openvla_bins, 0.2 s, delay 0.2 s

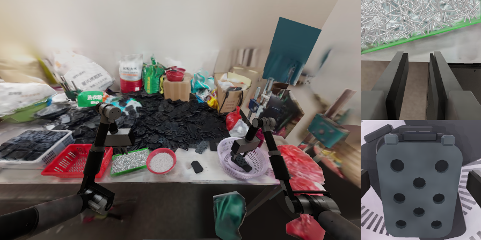R 399 248 774, 0 80 61, 96 -16 21, 65. L -315 184 647, 1 80 60, 100 -3 2, 14. Base. Camera 716, 0 -80 -61

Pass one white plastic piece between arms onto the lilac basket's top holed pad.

128 126 127 129 128 128 198 128 128 128 128 128 128 43 128 128 128
